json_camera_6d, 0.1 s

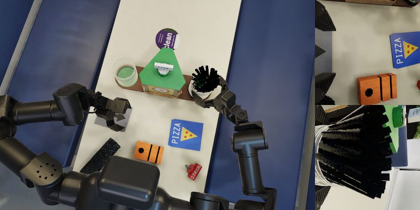R 184 -99 1193, -61 -59 53, 74 -67 11, 100. L -140 55 1191, 41 28 87, -29 94 -16, 84. Camera 1259, -1 -17 -98
{"right": {"position": [0.184, -0.099, 1.193], "rotation": [-0.291, -0.454, -0.842, 0.736, -0.668, 0.106], "gripper": 0.100}, "left": {"position": [-0.140, 0.055, 1.191], "rotation": [0.863, 0.188, -0.470, -0.294, 0.942, -0.164], "gripper": 0.084}}

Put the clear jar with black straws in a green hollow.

{"right": {"position": [0.184, -0.100, 1.198], "rotation": [-0.290, -0.454, -0.843, 0.736, -0.668, 0.107], "gripper": 0.058}, "left": {"position": [-0.140, 0.055, 1.190], "rotation": [0.864, 0.187, -0.469, -0.293, 0.942, -0.164], "gripper": 0.085}}
